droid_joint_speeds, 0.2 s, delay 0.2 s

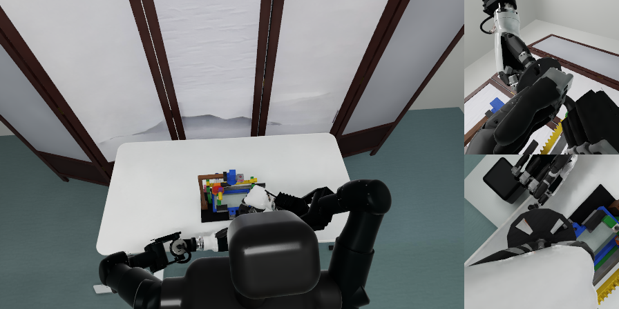R joints 130 -22 -51 122 -54 -25 -12, 323 -39 183, -14 20 -97, 70 72 5, 7, tips -18 145 183, -14 174 188, -25 143 149, -46 148 144, -68 151 138. L joints -30 32 -11 -91 -29 -19 14, 276 -5 136, 44 -67 60, 14 -61 -78, 21, tips 45 120 189, 45 182 194, 49 130 149, 69 134 140, 89 138 129. Camera -104 41 1182, 57 -2 -82, -4 -100 -1

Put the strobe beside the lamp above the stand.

[-0.01, -0.02, 0.03, 0.00, -0.02, 0.02, -0.02, 1.00, 0.000, 0.000, 0.000, 0.000, 0.000, 0.000, 0.000, 0.000, 0.000, 0.000, 0.000, 0.000, 0.000, 0.000, 0.000, 0.27, -0.15, -0.06, -0.12, -0.96, 0.11, 0.22, 0.72, 0.000, 0.000, 0.000, 0.000, 0.000, 0.000, 0.000, 0.000, 0.000, 0.000, 0.000, 0.000, 0.000, 0.000, 0.000]
